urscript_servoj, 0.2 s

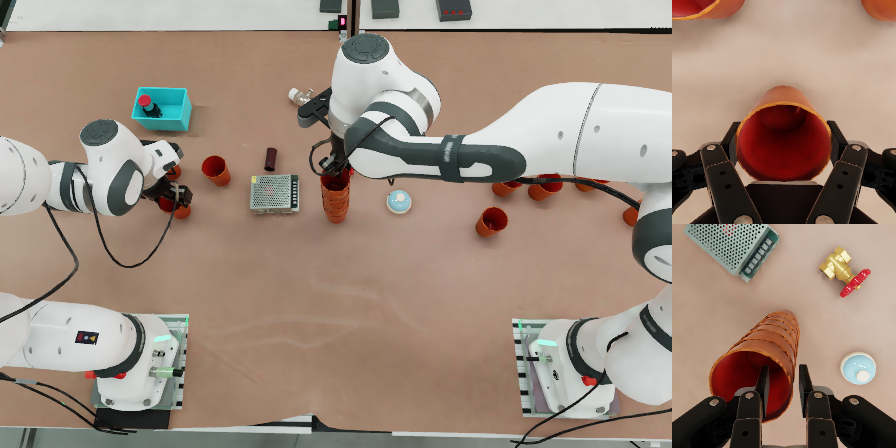R joints 35 23 22 -97 -3 120 13, 373 29 241, -6 11 -99, 67 -73 -12, 27. L joints -3 -2 -3 -163 -1 160 -1, 362 484 61, 0 -1 -100, -11 -99 1, 69. Camera -39 29 1061, 32 2 -95, 1 -100 -1
servoj([0.6194, 0.3967, 0.3754, -1.6851, -0.0484, 2.0939, 0.2356]) # right
rq_move(176) # right
servoj([-0.0572, -0.0308, -0.0447, -2.8368, -0.0133, 2.7992, -0.0112]) # left
rq_move(57) # left

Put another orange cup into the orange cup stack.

servoj([0.6116, 0.3591, 0.3792, -1.6541, -0.0349, 2.0236, 0.2249]) # right
rq_move(175) # right
servoj([-0.0657, -0.1403, -0.0506, -2.8380, -0.0272, 2.6932, -0.0058]) # left
rq_move(172) # left
